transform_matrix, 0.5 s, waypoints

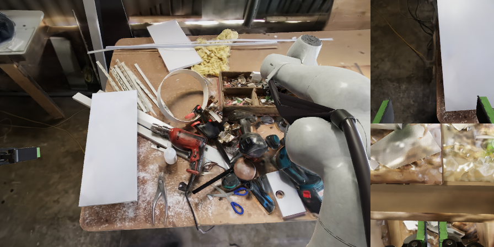R 718 -460 47, 5 5 -100, -3 -100 -5, 15. L 348 367 381, 46 0 -89, 2 -100 1, 88. Camera 132 -32 886, 48 -2 -88, -5 -100 0
right matrix: 0.998 -0.031 0.049 0.718 -0.034 -0.998 0.053 -0.460 0.047 -0.055 -0.997 0.047; gripper: 0.015
left matrix: 0.888 0.021 0.459 0.348 0.023 -1.000 0.002 0.367 0.459 0.009 -0.889 0.381; gripper: 0.088

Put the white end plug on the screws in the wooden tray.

right matrix: 0.998 -0.039 0.048 0.719 -0.042 -0.997 0.059 -0.461 0.045 -0.061 -0.997 0.048; gripper: 0.000
